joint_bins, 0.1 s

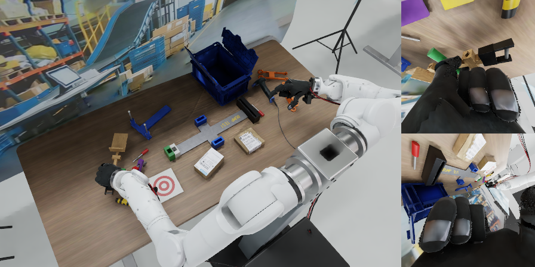R joints -131 -21 102 -100 -10 -49 -8, 307 -268 218, -24 90 -36, -96 -26 -3, 72, tips -45 -99 194, -36 -194 195, -19 -128 102, 4 -122 105, 16 -120 95. L joints 84 -44 -76 -77 32 25 -8, 514 474 67, 40 -29 -87, 58 82 0, 11, tips -12 122 191, -14 148 192, -21 118 118, -1 114 120, 10 115 110. Camera -109 453 1187, 43 -31 -85, -58 -81 0

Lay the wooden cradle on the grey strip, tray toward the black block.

128 128 128 128 128 128 128 194 128 128 128 128 128 128 128 128 128 128 128 128 128 128 128 130 131 127 122 127 130 125 0 128 128 128 128 128 128 128 128 128 128 128 128 128 128 128
